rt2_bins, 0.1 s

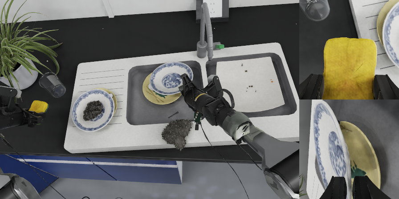R 472 24 96, 67 45 -60, -49 -34 -80, 4. L 338 512 193, 54 -8 -84, -18 -98 -1, 44. Camera 19 -8 855, 48 17 -86, 7 -98 -16

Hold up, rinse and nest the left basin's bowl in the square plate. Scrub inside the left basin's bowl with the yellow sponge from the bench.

0 128 128 128 127 128 128 255 128 129 127 128 128 129 150
